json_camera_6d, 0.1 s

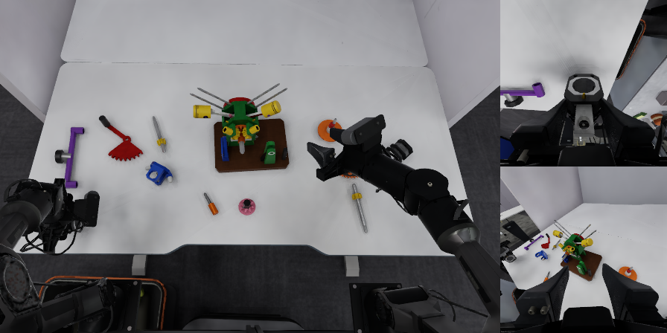R 153 -53 684, -58 -43 69, 80 -47 38, 59. L -453 130 786, -34 33 88, 4 94 -34, 54. Camera 849, 2 -39 -92
{"right": {"position": [0.153, -0.053, 0.684], "rotation": [-0.158, -0.771, -0.617, 0.800, -0.466, 0.378], "gripper": 0.059}, "left": {"position": [-0.453, 0.130, 0.786], "rotation": [0.938, 0.082, 0.335, 0.039, 0.940, -0.338], "gripper": 0.054}}

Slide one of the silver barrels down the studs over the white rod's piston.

{"right": {"position": [0.130, -0.082, 0.693], "rotation": [0.052, -0.847, -0.528, 0.845, -0.245, 0.476], "gripper": 0.060}, "left": {"position": [-0.451, 0.083, 0.777], "rotation": [0.929, -0.097, 0.357, 0.161, 0.975, -0.154], "gripper": 0.013}}
